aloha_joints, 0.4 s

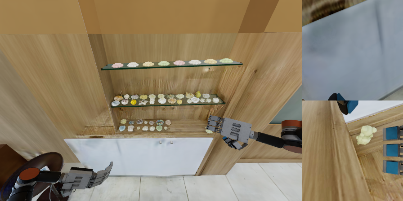R joints -5 40 119 69 -118 -69 -23, 579 -442 149, 61 -36 -71, -76 -54 -37, 65, tips -101 -55 142, -116 -135 144, -89 -153 141, -62 -169 138. L joints -79 -76 -124 86 -71 -107 -2, 462 429 -75, 89 27 -37, 28 -96 -4, 145, tips -105 36 147, -157 205 127, -127 222 126, -95 235 127. Torso joints 385. Base. Camera 122 1 691, 85 1 -53, 1 -100 -1
[-1.386, -1.330, -2.161, 1.503, -1.237, -1.870, -0.038, 1.00, -0.105, 0.036, 0.147, -0.157, 0.205, 0.127, -0.127, 0.222, 0.126, -0.095, 0.235, 0.127, -0.095, 0.698, 2.077, 1.198, -2.054, -1.196, -0.408, 0.46, -0.101, -0.055, 0.142, -0.116, -0.135, 0.144, -0.089, -0.153, 0.141, -0.062, -0.169, 0.138, 0.385, 0.000, 0.000, 0.000]

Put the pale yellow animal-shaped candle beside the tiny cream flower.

[-1.386, -1.330, -2.161, 1.503, -1.237, -1.870, -0.038, 1.00, -0.105, 0.036, 0.147, -0.157, 0.205, 0.127, -0.127, 0.221, 0.126, -0.095, 0.235, 0.127, -0.135, 0.739, 2.112, 1.135, -2.027, -1.207, -0.385, 0.49, -0.101, -0.056, 0.142, -0.115, -0.135, 0.144, -0.089, -0.152, 0.141, -0.062, -0.169, 0.138, 0.385, 0.000, 0.000, 0.003]
